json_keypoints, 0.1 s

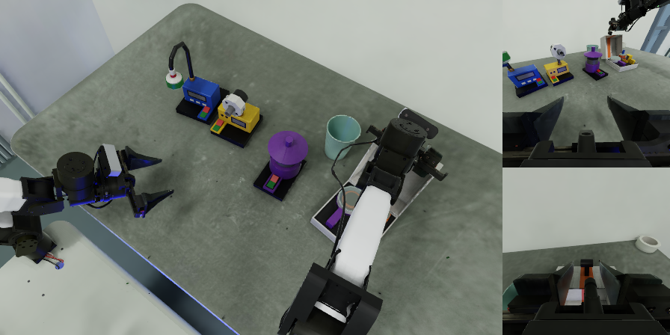R 634 -270 186, 88 -13 -45, -15 -99 -1, 46. L 275 146 110, 82 -46 -35, -49 -87 0, 83. Camera 80 -241 821, 40 29 -87, 59 -81 0
{"right": {"points": [528.1, -255.1, 240.6, 638.8, -237.8, 186.6, 629.2, -302.6, 185.9]}, "left": {"points": [176.9, 201.2, 151.7, 249.4, 101.1, 109.7, 300.0, 190.8, 109.4]}}

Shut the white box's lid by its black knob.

{"right": {"points": [546.2, -257.1, 227.0, 656.4, -240.0, 171.8, 646.7, -305.0, 171.4]}, "left": {"points": [176.9, 201.0, 151.8, 249.2, 100.5, 109.8, 300.1, 190.9, 109.4]}}
